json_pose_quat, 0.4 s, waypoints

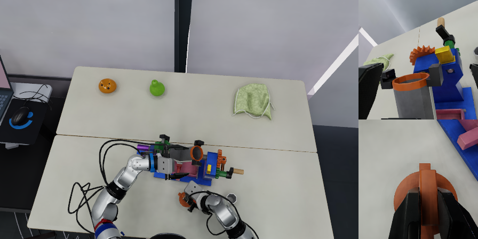R 249 -37 64, 27 64 -72, 85 -50 -13, 13. L 335 -28 243, 18 -96 -23, -88 -5 -48, 81. Camera 39 -18 1109, 47 3 -88, 6 -100 0
{"right": {"position": [0.249, -0.037, 0.064], "rotation": [0.235, -0.816, -0.439, -0.294], "gripper": 0.013}, "left": {"position": [0.335, -0.028, 0.243], "rotation": [0.261, 0.457, -0.638, 0.562], "gripper": 0.081}}

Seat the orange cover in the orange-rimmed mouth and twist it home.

{"right": {"position": [0.261, -0.134, 0.183], "rotation": [0.416, -0.753, -0.346, -0.374], "gripper": 0.000}}
